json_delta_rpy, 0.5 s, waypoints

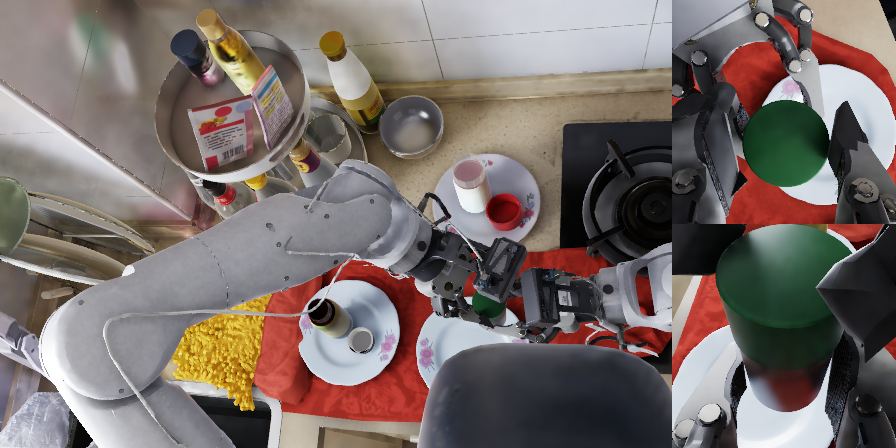R 327 70 148, -12 97 -23, 99 12 0, 44. L 325 64 211, -25 -61 -75, -93 38 0, 44. Camera 117 -10 1131, 31 30 -90, 10 -96 -28

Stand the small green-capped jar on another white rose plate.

{"right": {"position": {"x": 1.7, "y": 1.2, "z": -0.7}, "rotation": {"roll": 0.0, "pitch": -0.1, "yaw": -1.4}, "grip": 0.00}, "left": {"position": {"x": 1.8, "y": 0.5, "z": 0.3}, "rotation": {"roll": -0.3, "pitch": -0.1, "yaw": 1.3}, "grip": 0.00}}
